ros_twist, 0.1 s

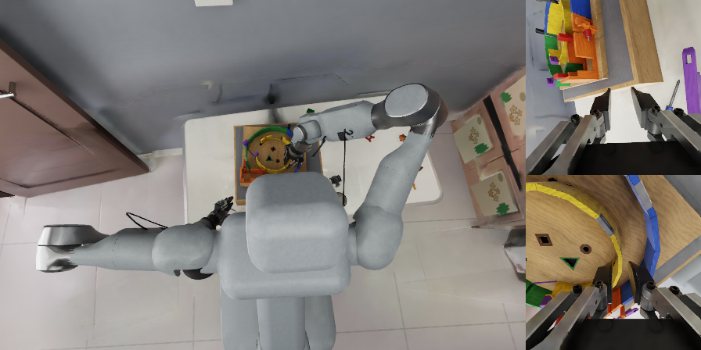R 369 -69 148, -13 23 -96, -86 -51 0, 21. L 232 173 130, 64 -42 -64, -67 10 -73, 24. Camera -43 50 1316, 31 -1 -95, -5 -100 0

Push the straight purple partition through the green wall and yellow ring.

right_twist: {linear: {x: -0.006, y: 0.007, z: 0.052}, angular: {x: 0.01, y: -0.17, z: 0.23}}
right_gripper: {position: 0.022}
left_twist: {linear: {x: -0.047, y: 0.056, z: -0.039}, angular: {x: 0.36, y: 0.63, z: 0.02}}
left_gripper: {position: 0.027}
